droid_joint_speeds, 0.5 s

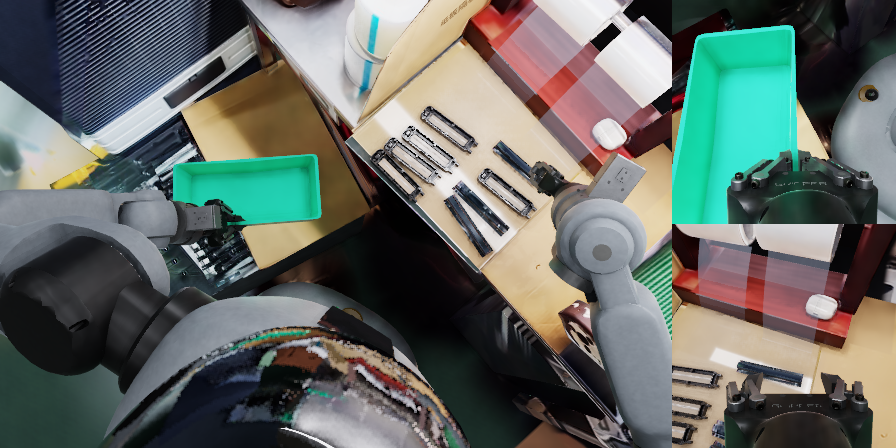R joints -42 46 -12 121 110 -39 79, 479 -178 139, 54 4 -84, -1 -100 -5, 70. L joints 115 -26 -11 -109 -15 18 2, 175 297 -122, 34 -26 -91, -81 -56 -14, 7. Camera 82 20 998, 17 10 -98, 50 -87 0

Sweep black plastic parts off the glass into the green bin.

[0.88, 0.26, -0.85, -0.43, 0.54, 0.61, 0.25, 0.32, -0.29, 0.09, 0.18, -0.13, 0.31, 0.09, 0.36, 1.00]
